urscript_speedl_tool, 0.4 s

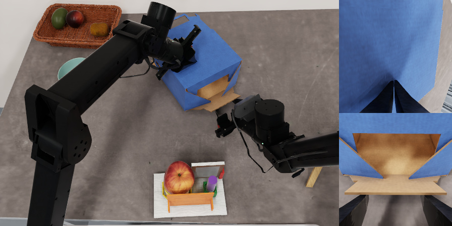R 129 661 396, -45 46 77, 86 0 51, 59. L 37 576 502, 59 73 34, 65 -68 33, 0. Camera 710, -5 87 50, 100 5 0

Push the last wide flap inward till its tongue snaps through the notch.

speedl(in_tool([0.097, -0.001, 0.050, 0.00, -0.01, 0.00]), a=5) # right
rq_move(82) # right
speedl(in_tool([-0.001, 0.000, 0.001, 0.01, 0.00, 0.00]), a=5) # left
rq_move(255) # left
